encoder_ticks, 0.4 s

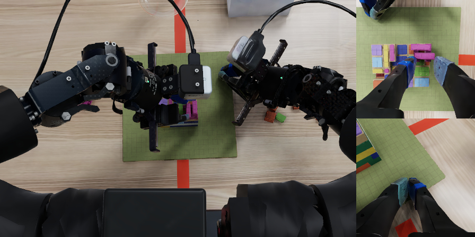R joints 30 27 -68 39 24 28 19, 318 -78 13, 42 68 -61, 85 -53 -1, 0. L joints -38 -30 74 82 -33 -34 37, 236 -6 69, 0 -51 -86, -100 0 1, 22. Camera -15 -2 849, 29 1 -96, -3 -100 -1
2384,2353,1274,2490,2324,2362,2262,0,1610,1712,2890,2978,1673,1657,2472,22

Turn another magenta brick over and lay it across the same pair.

2379,2342,1266,2459,2313,2358,2291,0,1613,1712,2897,2968,1682,1659,2472,12
